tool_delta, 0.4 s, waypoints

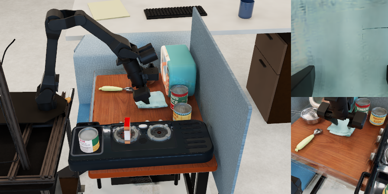R 1 797 1104, 36 93 2, 8 0 -100, 55. Camera 820, 0 58 81, 100 0 0

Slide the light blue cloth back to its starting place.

R419540470500499500499
